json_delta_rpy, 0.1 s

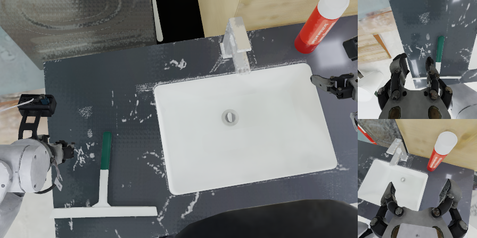R 451 -337 216, 78 23 -59, 30 -96 1, 120. L 397 285 101, 33 -5 -94, -17 -99 0, 45. Camera 188 41 928, 27 -4 -96, -16 -99 0

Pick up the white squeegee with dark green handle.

{"left": {"position": {"x": -6.1, "y": -10.3, "z": -8.6}, "rotation": {"roll": 0.4, "pitch": 1.2, "yaw": 0.5}, "grip": 0.37}}
